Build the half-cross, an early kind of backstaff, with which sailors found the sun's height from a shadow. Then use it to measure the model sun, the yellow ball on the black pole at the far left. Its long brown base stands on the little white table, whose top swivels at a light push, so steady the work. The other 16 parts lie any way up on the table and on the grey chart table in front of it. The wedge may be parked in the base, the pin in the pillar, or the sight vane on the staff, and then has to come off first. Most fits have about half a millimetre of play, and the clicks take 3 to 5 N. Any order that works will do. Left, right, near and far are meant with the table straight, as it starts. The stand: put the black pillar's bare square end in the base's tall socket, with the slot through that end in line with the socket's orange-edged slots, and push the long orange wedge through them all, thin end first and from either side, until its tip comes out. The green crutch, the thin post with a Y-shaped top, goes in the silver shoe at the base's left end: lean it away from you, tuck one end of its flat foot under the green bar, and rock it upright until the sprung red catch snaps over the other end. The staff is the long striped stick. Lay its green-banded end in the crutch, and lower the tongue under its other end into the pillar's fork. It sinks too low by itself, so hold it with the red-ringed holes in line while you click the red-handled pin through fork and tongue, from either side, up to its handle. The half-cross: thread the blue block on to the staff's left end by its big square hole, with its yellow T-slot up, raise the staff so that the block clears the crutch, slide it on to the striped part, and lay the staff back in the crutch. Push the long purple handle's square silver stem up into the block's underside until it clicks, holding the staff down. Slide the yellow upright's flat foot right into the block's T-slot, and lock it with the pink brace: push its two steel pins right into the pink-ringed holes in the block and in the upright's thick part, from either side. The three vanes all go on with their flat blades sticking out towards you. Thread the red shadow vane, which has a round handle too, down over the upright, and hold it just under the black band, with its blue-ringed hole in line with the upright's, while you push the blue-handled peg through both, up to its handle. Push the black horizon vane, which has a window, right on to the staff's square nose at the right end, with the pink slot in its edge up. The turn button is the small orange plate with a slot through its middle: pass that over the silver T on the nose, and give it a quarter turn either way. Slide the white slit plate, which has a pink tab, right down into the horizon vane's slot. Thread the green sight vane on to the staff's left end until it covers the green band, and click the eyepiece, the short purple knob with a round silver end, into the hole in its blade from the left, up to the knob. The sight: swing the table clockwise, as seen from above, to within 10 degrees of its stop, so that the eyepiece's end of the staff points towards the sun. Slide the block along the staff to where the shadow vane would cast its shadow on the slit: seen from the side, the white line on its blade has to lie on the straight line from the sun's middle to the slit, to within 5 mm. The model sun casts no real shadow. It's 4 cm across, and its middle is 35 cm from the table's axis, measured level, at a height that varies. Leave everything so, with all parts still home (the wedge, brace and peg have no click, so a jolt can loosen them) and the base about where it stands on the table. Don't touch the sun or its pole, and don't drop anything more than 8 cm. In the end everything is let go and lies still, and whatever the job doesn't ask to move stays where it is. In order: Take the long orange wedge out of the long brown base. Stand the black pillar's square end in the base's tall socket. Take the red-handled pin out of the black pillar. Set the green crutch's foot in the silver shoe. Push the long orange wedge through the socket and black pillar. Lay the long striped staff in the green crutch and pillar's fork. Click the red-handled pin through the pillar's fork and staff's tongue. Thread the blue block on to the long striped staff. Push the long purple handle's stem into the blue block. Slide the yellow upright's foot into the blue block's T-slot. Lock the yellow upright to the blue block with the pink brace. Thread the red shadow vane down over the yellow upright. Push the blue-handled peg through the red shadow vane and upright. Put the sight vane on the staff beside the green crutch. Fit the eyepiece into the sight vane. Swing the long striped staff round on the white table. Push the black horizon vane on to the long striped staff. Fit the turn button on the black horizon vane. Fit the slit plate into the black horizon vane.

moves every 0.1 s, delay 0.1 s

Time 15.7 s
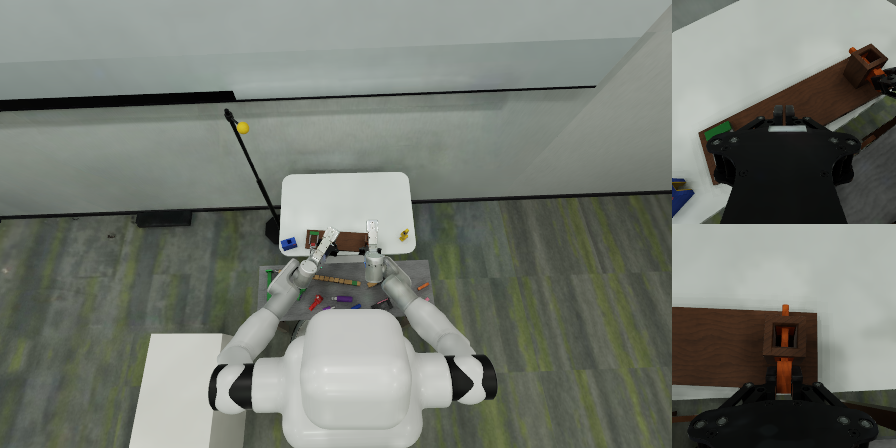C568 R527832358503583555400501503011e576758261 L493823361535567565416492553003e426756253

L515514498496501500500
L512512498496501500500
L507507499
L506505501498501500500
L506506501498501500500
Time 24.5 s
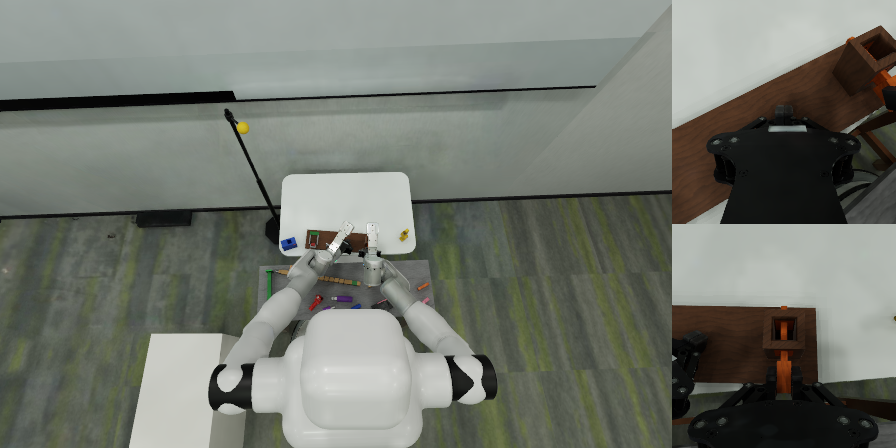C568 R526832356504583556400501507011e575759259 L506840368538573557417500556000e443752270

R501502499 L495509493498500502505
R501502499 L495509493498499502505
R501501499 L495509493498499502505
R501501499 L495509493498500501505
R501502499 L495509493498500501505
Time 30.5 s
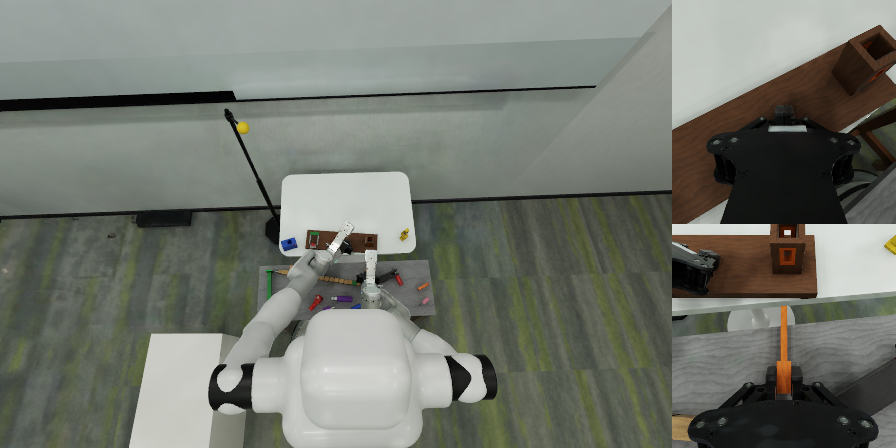C568 R524833331504583556400500507011e580760241 L506840368538573557417500556000e443752270

R500500500500500500515 L494509494498500502506
R500500500500500500512 L494509494498500502505
L494509494498500502505
L494509494498500502506
L494509494498499502506
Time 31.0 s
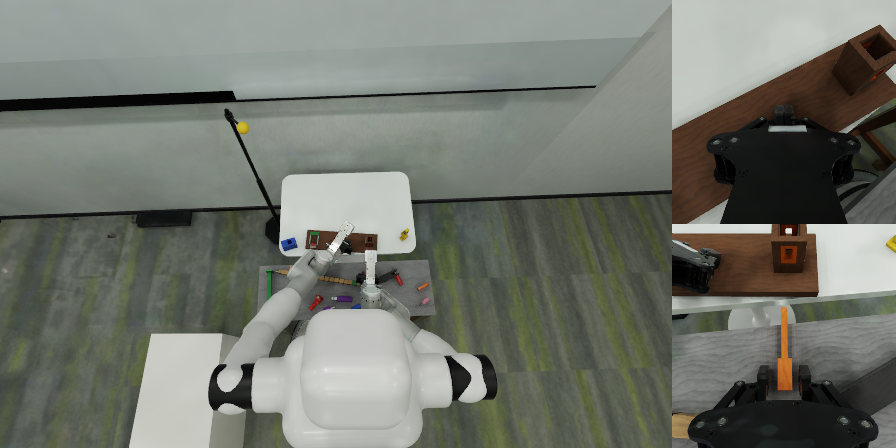C568 R524833331504583556400500507025e581760241 L506840368538573557417500556000e441753269

L494509494498499502505
R502486492 L491494488499500500505
R502472483 L488478483500500499506
R512461492500500500513 L490464483498500493506
R523456506500500500513 L494457484494500486505
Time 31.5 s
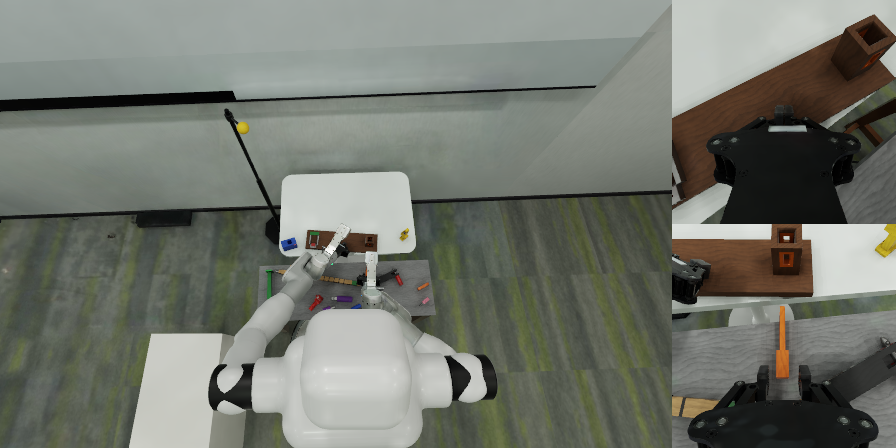C568 R525824326504583555400500507029e584758238 L503833362541573554418504556002e434754264

R526458515502494500508 L491458488493500486500
R521465513502487501500e531487498 L492459492493500487500
R519473510502483501500e537482501 L496466495493500486500
R517477507502483501500 L496474498493499486500
R517480505502482500500 L496488499496499492500
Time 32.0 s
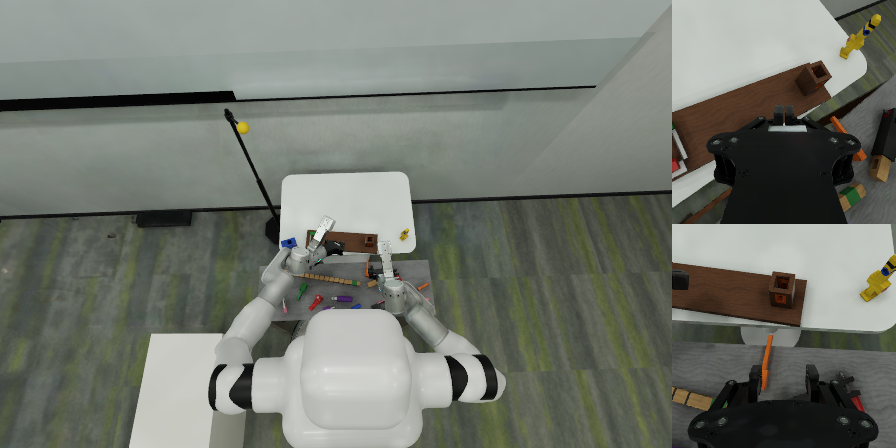C568 R533809331489582555401497484037e599751239 L500815357559567544423533554002e423754259

R516479508503481500500 L497497501
R517480508503481500500
R517482508503482500500
R516484507503482500500
R515486507503482500500
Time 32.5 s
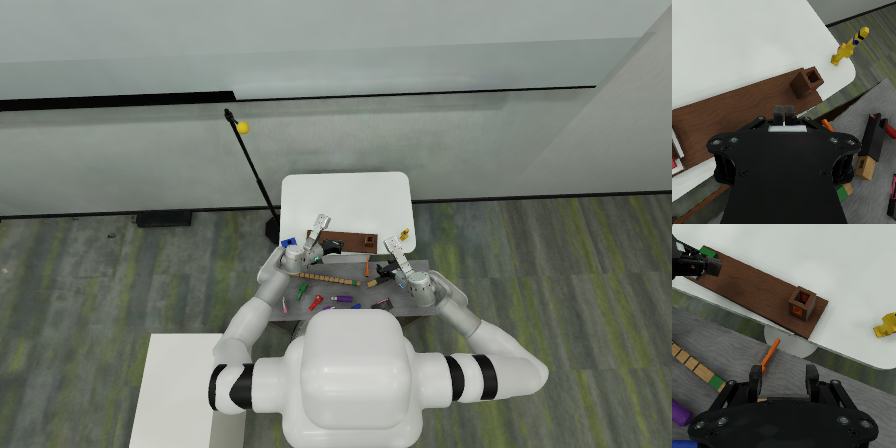C568 R537800332466580550413494451037e617735245 L500814357560566544423535554002e422753258

R515488506503481499500
R514490505503481499500
R513491505502482500500
R512493505502482500500
R511494505503482500500
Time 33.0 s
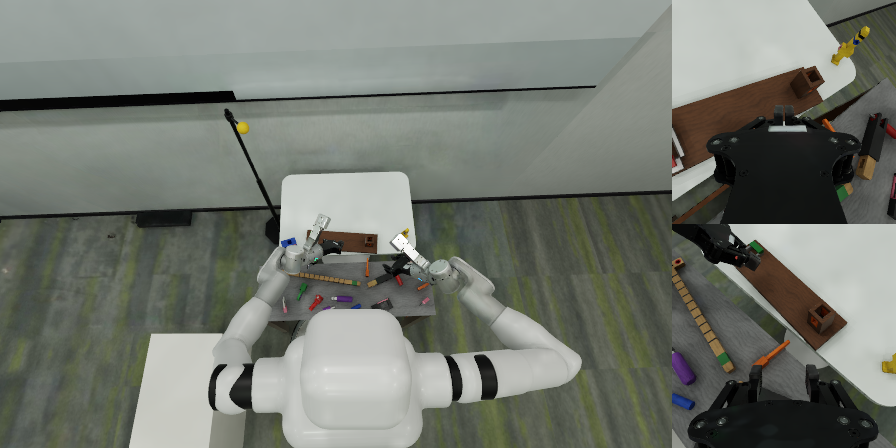C568 R542796332449578537435494424037e626721251 L499814357560566544423535553002e422753258

R510495504502482501500
R509497504502482501500
R508498505503482501500
R506500503502482501500
R504501503502482501500
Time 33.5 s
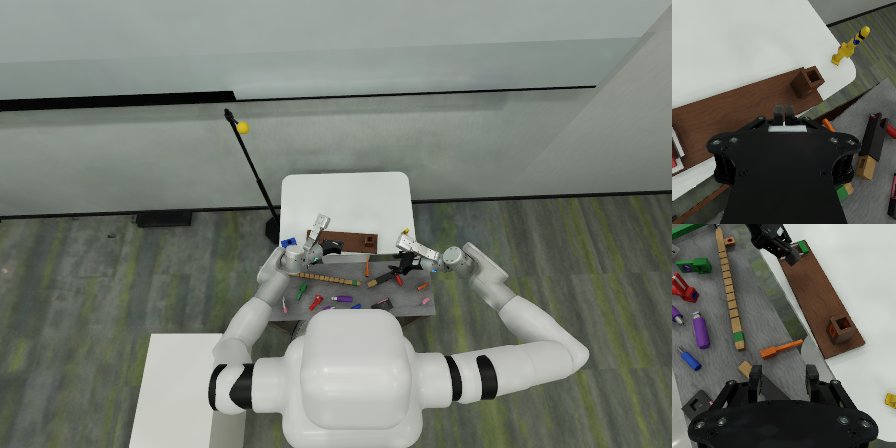C568 R545795332437576519465495406037e626718256 L499814357560566544423535553002e422753258

R502502504502482502500
R502504503502482502500
R502506503502482502500
R501507502502482502500
R500510502502482502500
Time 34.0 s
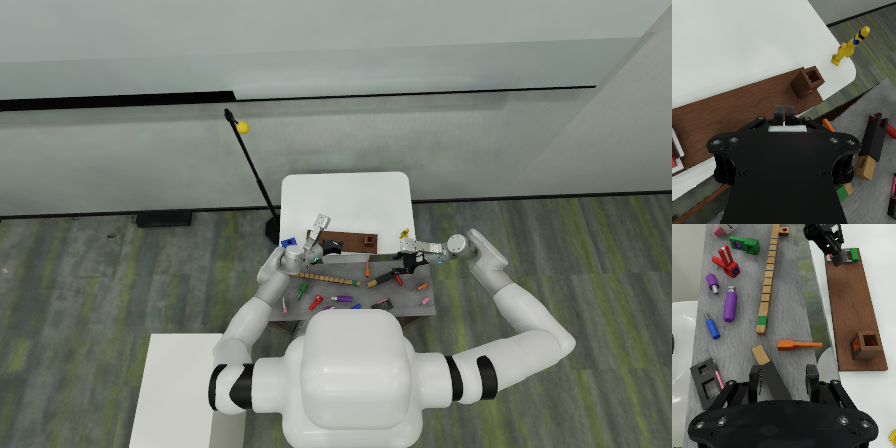C568 R547798330432573498499496400037e622722264 L499814357560566544423535553002e422753258

R499511502502482502500
R498513502502482502500
R498514501502481502500
R498519500502481502500e480504530
R497522501502482502500e477502532
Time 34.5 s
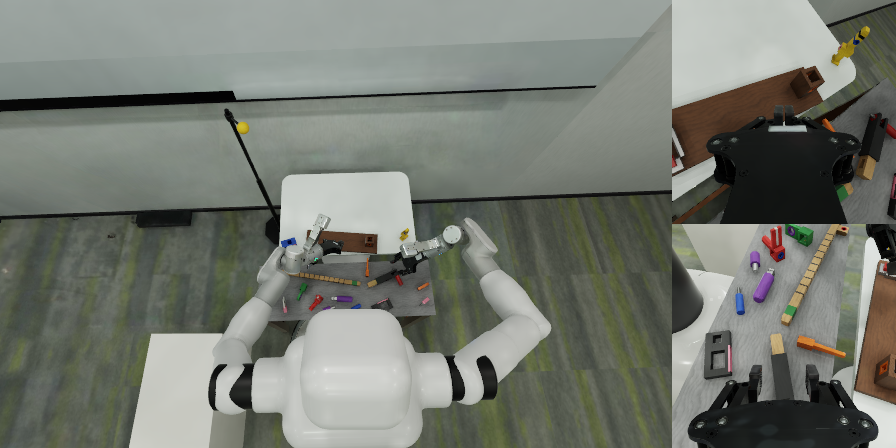C568 R547807328433571476533499406037e613728274 L499814357560566544423535553002e422753258

R498526501501489500500
R496526502
R497524498
R497520496e494500507
R498516496e496497508
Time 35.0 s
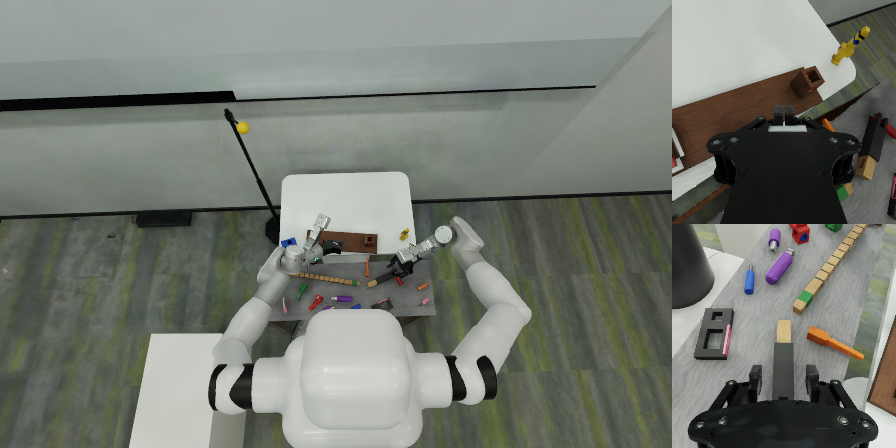C568 R545819328435570471541500409037e606731282 L499814357560566544423535553002e422753258

R501509500
R499507502
R498507501
R498508500
R499508499e497496507
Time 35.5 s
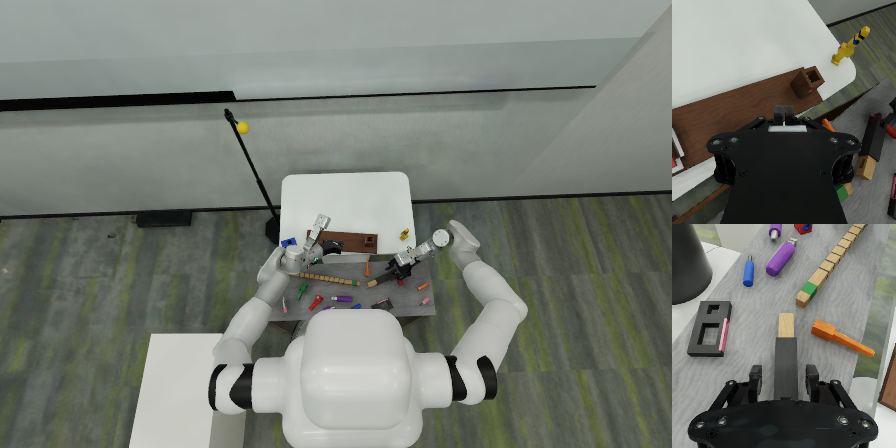C568 R546823328436571471541500409037e604731284 L499814357560566544423535553002e422753258

R499508499e498495507
R501507501
R499503502
hold
hold
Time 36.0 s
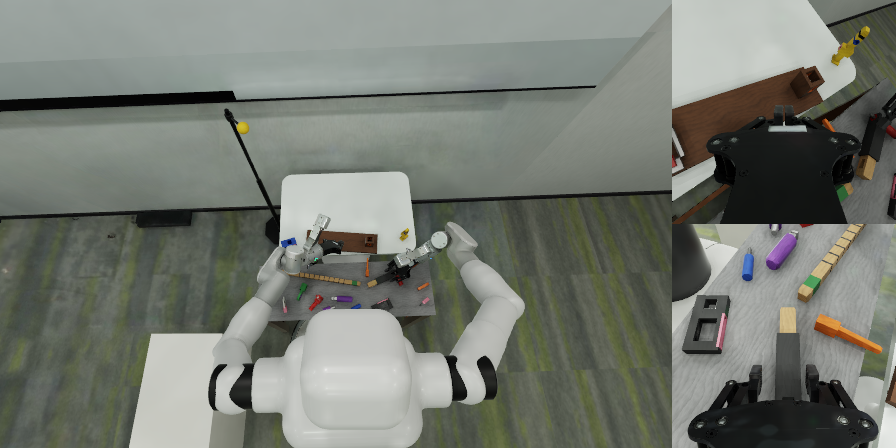C568 R545826327436571471541500409037e602731286 L499814357560566544423535553002e422753258

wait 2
R495506500
R491511499501500501500
R490512497
R494509497
R495507497
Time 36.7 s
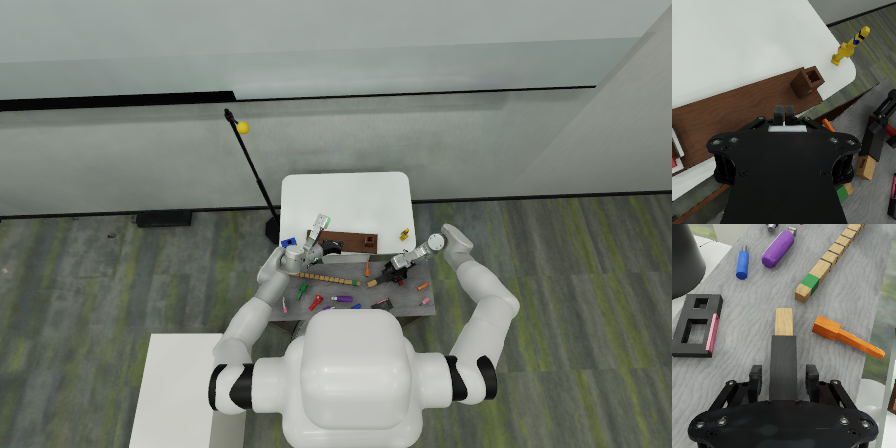C568 R542830327435571471542501409037e600732286 L499814357560566544423535553002e422753258

R495506497
R495506496e497498504
R496505497e498497505
R497504499
R496504501
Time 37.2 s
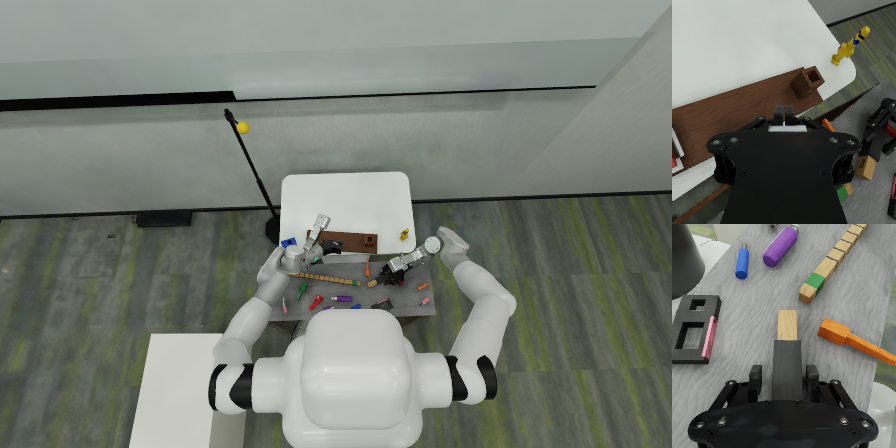C568 R540832325435571471542501409037e598733287 L499814357560566544423535553002e422753258

R496503500
R498502499500500500462
R500501499500501500462
R500501499500500500475
R501501499499500500477
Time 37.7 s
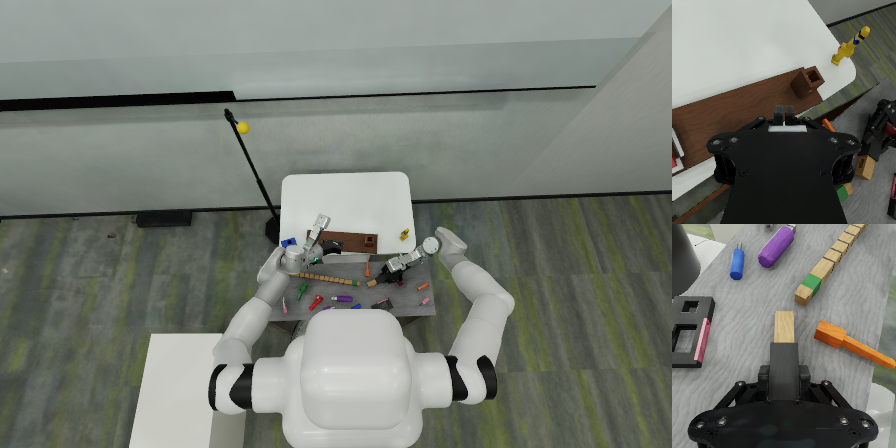C568 R539833325435571472541502409024e598733288 L499814357560566544423535553002e422753258

R501501499499500500477
R501501499500500499477
hold
hold
hold
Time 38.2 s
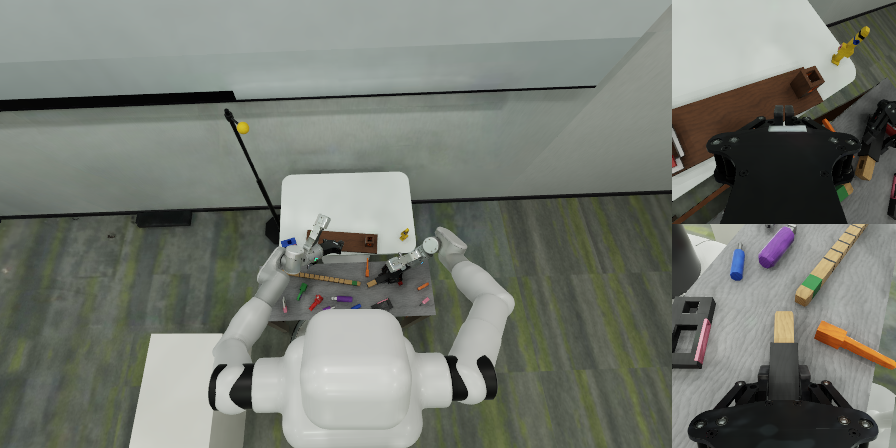C568 R539833325435571472541502409024e599732287 L499814357560566544423535553002e421753257

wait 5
R500485501500502501490 L501489487498501495500
R499470503501503503490 L502479474495502490500
R496460507503507508490 L501470464494503487528
R492458509504512512490 L502465460494502486528
R488459509504514513490 L503464457493502486519
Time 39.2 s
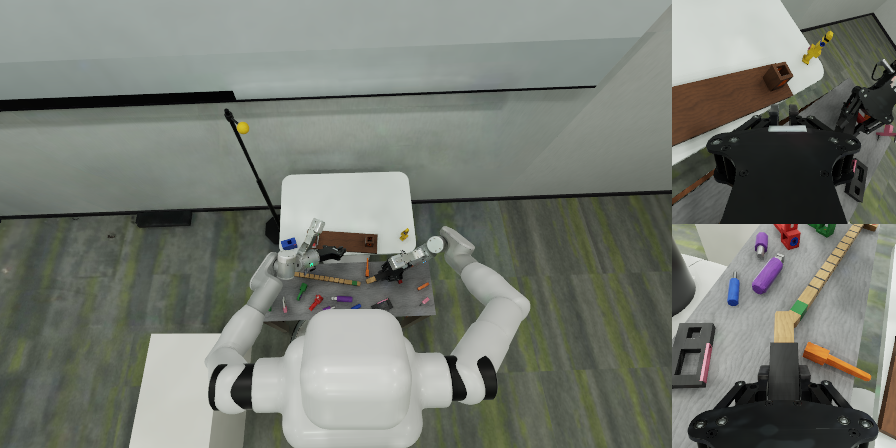C568 R536820327426564480532508405024e607728283 L501803344573558537432552552026e416753249

R485459509503513513490 L505464456492502486500
R479457512503513513490 L508466460491501485500
R477457514503513513490 L511468463490501484500
R480466511502510510490 L511481477492500488500
R485476509502507507490 L509493491494499491500
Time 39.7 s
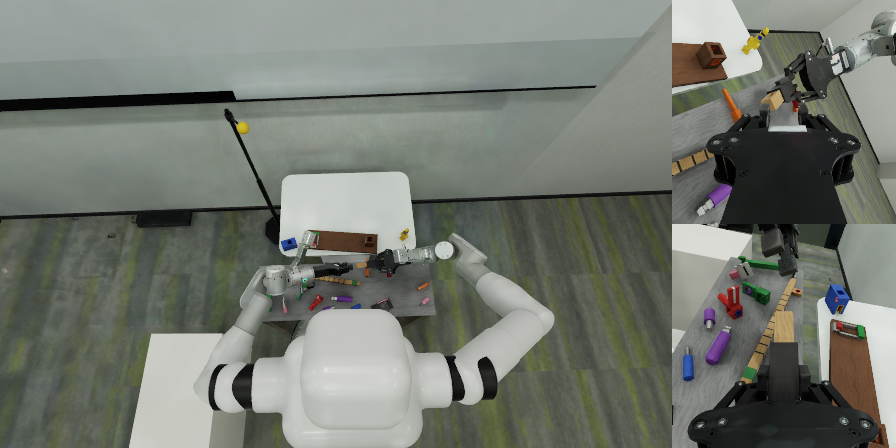C568 R526800333412548502507516402024e616724275 L506788325587542528450575543029e413753236

R487479508502507507490 L510497496494499492500
R487478509501507507490 L509499497493499492500
R485477509502508509490 L510502502494500493500
R483475511503509509490 L508506506495500495500
R485479508502508508490 L508505508496500496500
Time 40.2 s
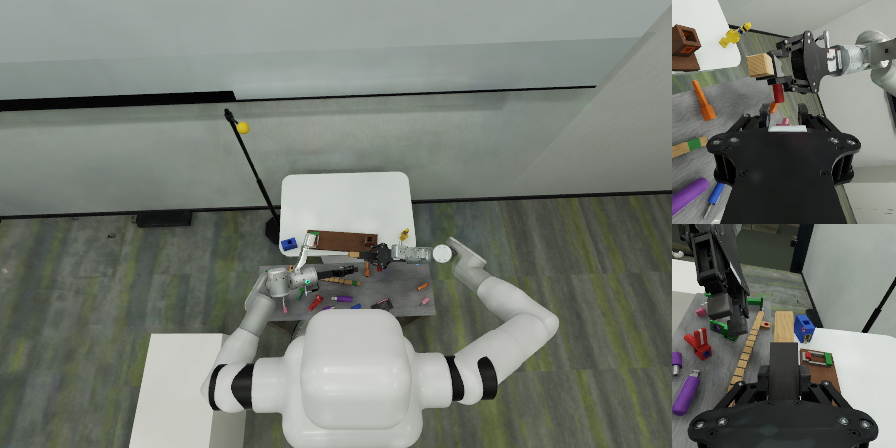C568 R519790338408536516491520402024e618724272 L510788325591533525460585534029e417754235

R491487505501504505490 L506503504498500497500
R493489504501504505490 L503501502
R492487506501506507490
R491487504501506507490
R493491504501504505490
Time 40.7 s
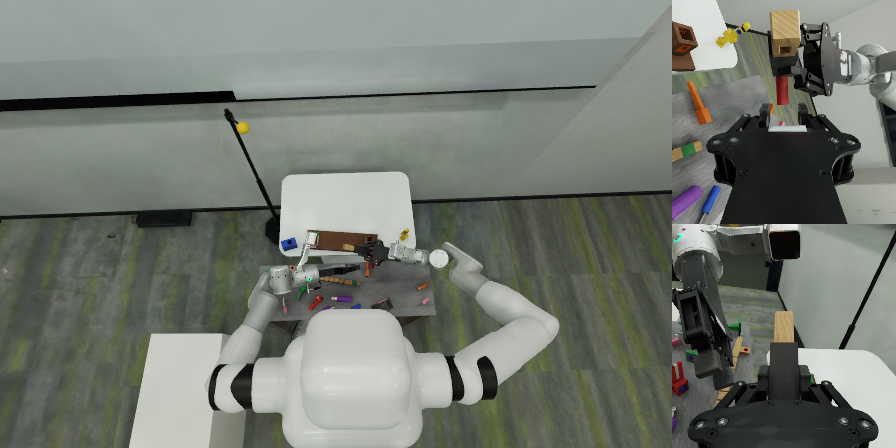C568 R515785340407527525480520404024e618725270 L512789326592531524462587532029e419755237

R493491503501503505490
R495492504501503504490
R495492503502505506490
R495491504502508508490
R494493501501508509490
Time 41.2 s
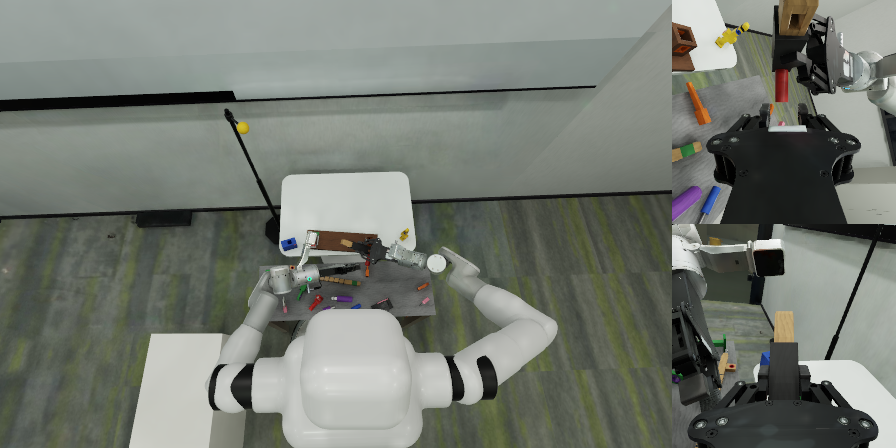C568 R512782342408518534469520407024e618726268 L512789326592531524462587533029e419755238

R495495500501505506490
R497497500
R499496501
R499496502
R499497502
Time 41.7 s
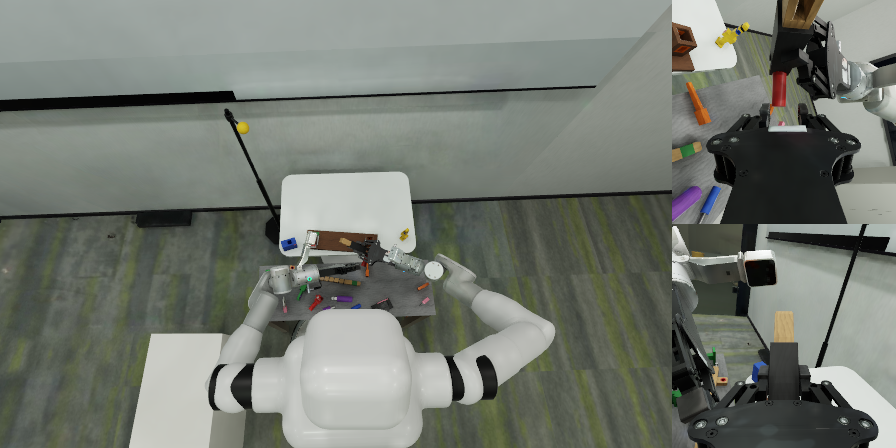C568 R511781342408514538465519408024e617728267 L512789327592531524462587533029e419755238

R499497502
R500497502
R500497502
R500497502
R500497502
R500497502
R500498501
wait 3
L505503503
L510505506500500499500
L511505506500500498500
